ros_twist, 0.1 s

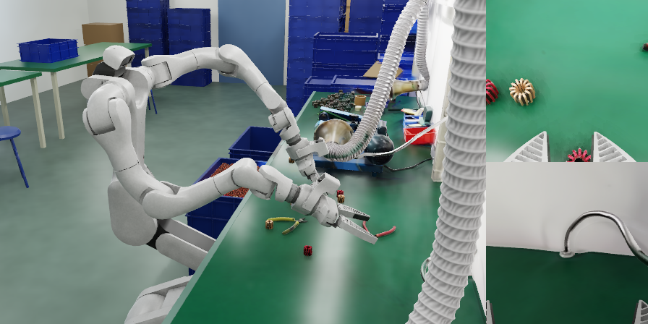R 518 -219 134, 91 3 -42, 2 -100 -2, 119. L 417 196 54, 50 0 -87, 0 -100 0, 37. Base. Camera 279 -1521 805, -10 93 -34, 99 10 0

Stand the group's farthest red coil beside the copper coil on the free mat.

right_twist: {linear: {x: 0.000, y: 0.000, z: 0.000}, angular: {x: 0.00, y: 0.00, z: 0.00}}
right_gripper: {position: 0.119}
left_twist: {linear: {x: -0.023, y: -0.022, z: -0.001}, angular: {x: 0.00, y: 0.00, z: 0.00}}
left_gripper: {position: 0.037}
cmd_vel: {linear: {x: 0.000, y: 0.000}, angular: {z: 0.00}}
